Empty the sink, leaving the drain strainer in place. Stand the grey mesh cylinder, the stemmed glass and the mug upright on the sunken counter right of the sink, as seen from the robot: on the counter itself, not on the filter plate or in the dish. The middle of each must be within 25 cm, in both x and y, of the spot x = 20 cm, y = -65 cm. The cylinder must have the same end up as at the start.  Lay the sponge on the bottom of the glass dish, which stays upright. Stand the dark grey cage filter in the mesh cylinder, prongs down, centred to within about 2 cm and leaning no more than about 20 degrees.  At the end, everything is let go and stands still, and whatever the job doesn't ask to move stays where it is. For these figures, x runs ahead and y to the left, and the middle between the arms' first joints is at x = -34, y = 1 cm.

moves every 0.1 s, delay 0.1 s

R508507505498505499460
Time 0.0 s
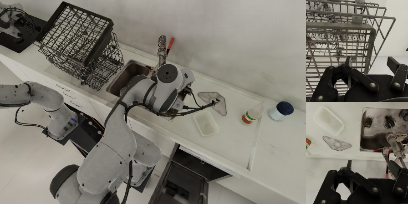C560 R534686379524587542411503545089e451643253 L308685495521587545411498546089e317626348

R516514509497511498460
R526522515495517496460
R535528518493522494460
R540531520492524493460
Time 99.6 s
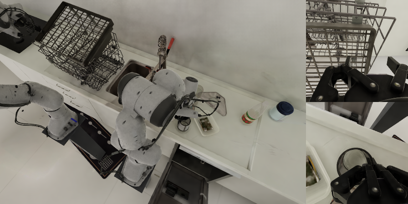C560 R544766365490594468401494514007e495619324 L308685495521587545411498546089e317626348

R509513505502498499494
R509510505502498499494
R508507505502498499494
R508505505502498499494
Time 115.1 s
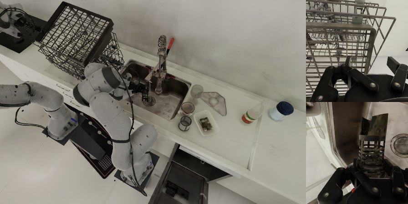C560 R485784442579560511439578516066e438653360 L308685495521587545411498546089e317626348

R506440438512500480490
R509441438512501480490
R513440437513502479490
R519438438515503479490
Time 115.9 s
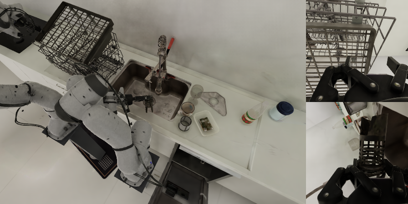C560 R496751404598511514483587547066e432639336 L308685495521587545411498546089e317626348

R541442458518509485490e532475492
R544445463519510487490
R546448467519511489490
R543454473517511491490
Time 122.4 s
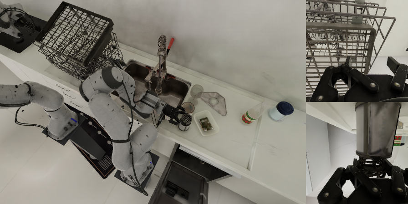C560 R558757365588509453547501588066e442652362 L308685495521587545411498546089e317626348

R506505504500497498490
R506502504501497498490
R506500503e486514499
R505500503
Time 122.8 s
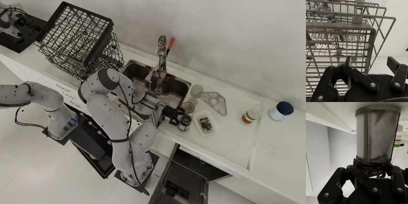C560 R558759365588508453547501588066e438657363 L308685495521587545411498546089e317626348

R504499503
R504498503
R504498502
R502499500
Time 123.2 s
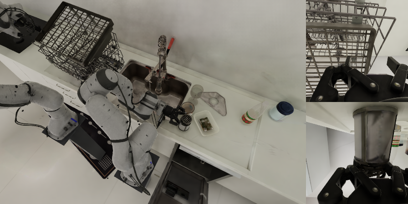C560 R558759366588509454546500589066e436658362 L308685495521587545411498546089e317626348

R501500498
R500500497
R500500497
hold
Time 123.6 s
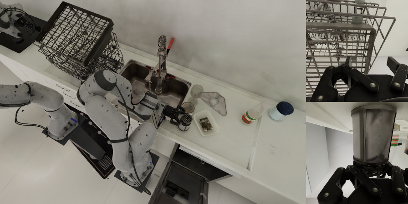C560 R559759366589508455545500589066e434660362 L308685495521587545411498546089e317626348

hold
hold
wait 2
R499500500500501501523
R499500500500501501523
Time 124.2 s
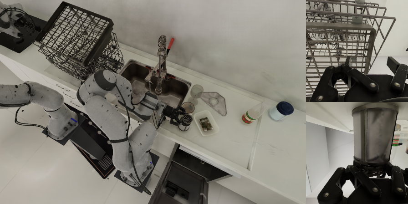C560 R559759366589508455545500589066e434660362 L308685495521587545411498546089e317626348

R499500500500501501523e492506498
R498500500500501501517e489509497
R499500501500500500508
hold
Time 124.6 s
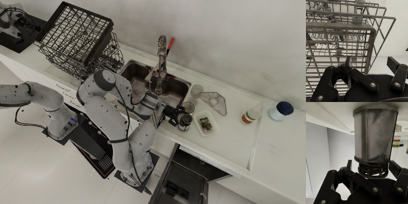C560 R558759365588510454546500589089e434660361 L308685495521587545411498546089e317626348

R494496504
R487492508e482505487
R481486511e482498481
R477481513
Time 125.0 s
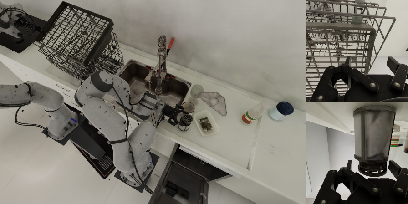C560 R556758367589510455546500589089e431661359 L308685495521587545411498546089e317626348

R476470511
R475463509
R473453507
R471447506500503502500
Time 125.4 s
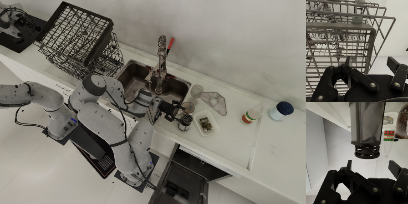C560 R551750372590506457543499590089e425658352 L308685495521587545411498546089e317626348

R477462501500503503500
R484480497500503504500
R492494493500502503500
R498497494
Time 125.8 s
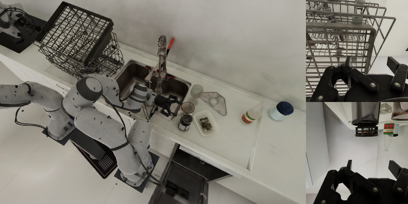C560 R545739375590507456544499590089e425650343 L308685495521587545411498546089e317626348

R499496496
R499496498
R499496499
R499498500
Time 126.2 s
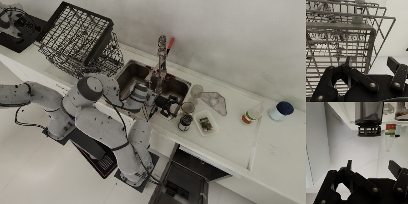C560 R544739373589508455545500589089e426649342 L308685495521587545411498546089e317626348

hold
hold
hold
hold
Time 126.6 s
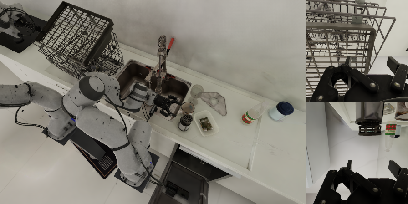C560 R544738373589508455545500589089e428646342 L308685495521587545411498546089e317626348

hold
hold
hold
hold
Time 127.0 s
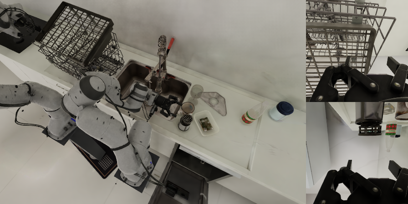C560 R544739373589509455545499589089e428646342 L308685495521587545411498546089e317626348

hold
hold
hold
hold
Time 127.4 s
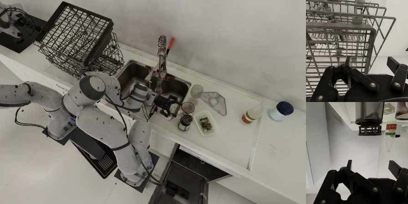C560 R544739373589509455545499589089e428646342 L308685495521587545411498546089e317626348

hold
hold
hold
hold
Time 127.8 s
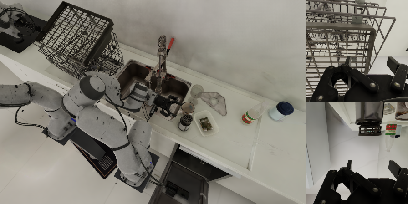C560 R544739373589509455545500589089e428646342 L308685495521587545411498546089e317626348

hold
hold
hold
hold
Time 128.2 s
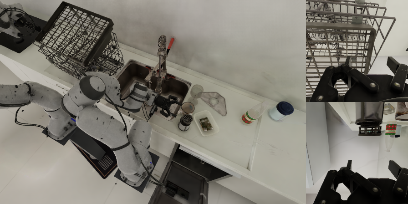C560 R544739373589509455545500589089e428646342 L308685495521587545411498546089e317626348

done
